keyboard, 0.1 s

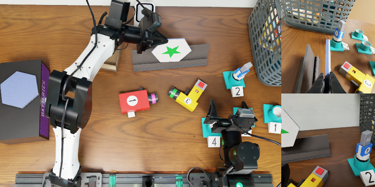R 290 718 216, 4 8 100, 100 4 -4, 98. L 91 695 432, 96 29 -1, 4 -17 -99, 7. Camera 900, 2 94 33, 100 -2 0

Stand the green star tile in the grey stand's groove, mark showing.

L> d6 x7
